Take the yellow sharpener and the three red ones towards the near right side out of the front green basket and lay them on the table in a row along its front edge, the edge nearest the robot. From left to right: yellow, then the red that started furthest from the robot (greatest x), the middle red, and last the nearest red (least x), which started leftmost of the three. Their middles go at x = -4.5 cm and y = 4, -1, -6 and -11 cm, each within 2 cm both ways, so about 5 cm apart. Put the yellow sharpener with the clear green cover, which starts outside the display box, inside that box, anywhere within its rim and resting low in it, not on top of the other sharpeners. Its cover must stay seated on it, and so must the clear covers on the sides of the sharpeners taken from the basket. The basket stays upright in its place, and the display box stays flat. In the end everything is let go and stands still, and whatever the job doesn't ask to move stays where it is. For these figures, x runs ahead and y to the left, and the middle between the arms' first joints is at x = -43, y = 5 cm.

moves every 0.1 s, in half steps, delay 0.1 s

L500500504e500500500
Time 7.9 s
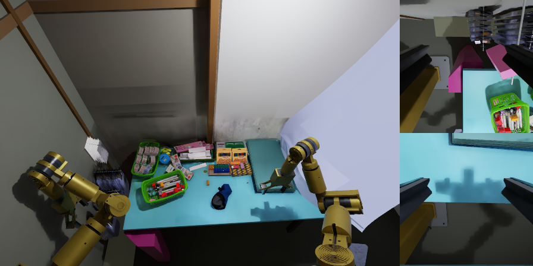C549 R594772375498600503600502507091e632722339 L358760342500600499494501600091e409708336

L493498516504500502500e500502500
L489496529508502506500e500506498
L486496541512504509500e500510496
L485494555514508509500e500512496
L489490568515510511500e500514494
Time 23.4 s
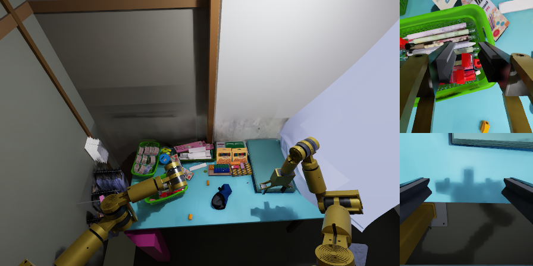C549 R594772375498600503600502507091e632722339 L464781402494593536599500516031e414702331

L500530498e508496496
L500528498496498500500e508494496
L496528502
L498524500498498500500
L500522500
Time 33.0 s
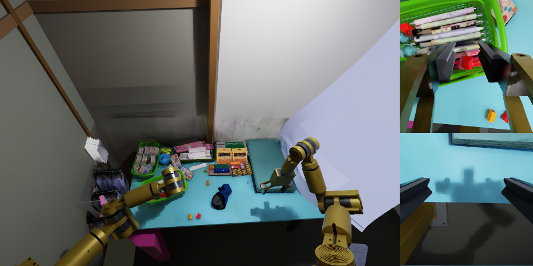C549 R594772375498600503600502507091e632722339 L461780394493594534598501518033e412711330

L503516488500484500505
L504516494
L500524498e488500507
L498530498e486498507
L492526508
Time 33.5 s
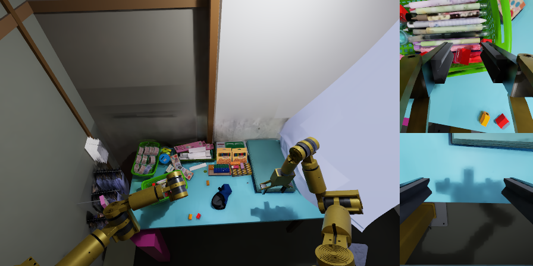C549 R594772375498600503600502507091e632722339 L462786392490594534596501526038e414711329

L496518502
L498516498
L500520500
L500514500500500500480e494494506
L498504500500500500480e494492508
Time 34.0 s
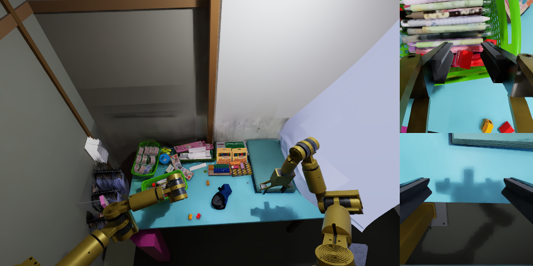C549 R594772375498600503600502507091e632722339 L462791392490594534596501526035e413713329

L494496506502500502489
hold
hold
hold
L500488500
L500476500
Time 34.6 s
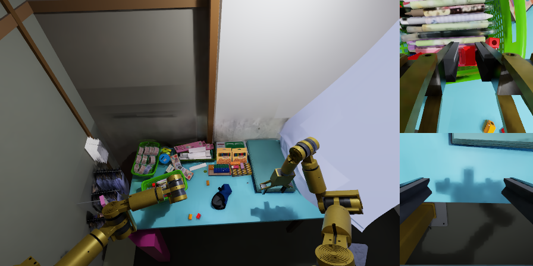C549 R594772375498600503600502507091e632722339 L461791393489593534596501527022e412712329

L500470502
L500472500
L500472500e493470514
L502470500e491466514
L496466510
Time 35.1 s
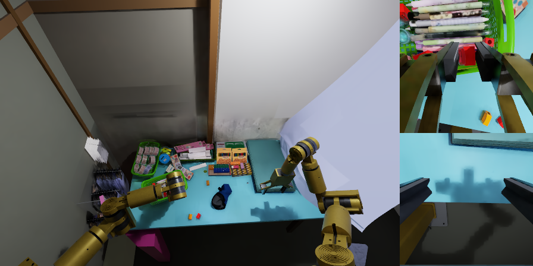C549 R594772375498600503600502507091e632722339 L462784392490594533596501526022e412707331

L500468504
L500480502
L500480502
L500474500
L502476500e494472510
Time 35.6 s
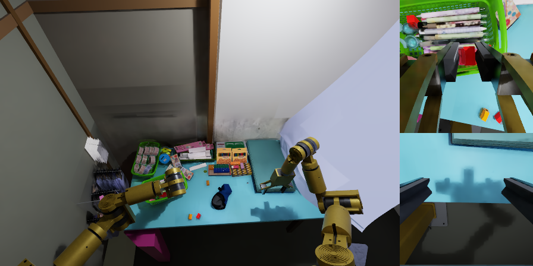C549 R594772375498600503600502507091e632722339 L461777393489593534596501527022e411703333

L502488500e494478508
L496492506
hold
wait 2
L516504497500508500500e502500500
L559514483500530498500e508498496
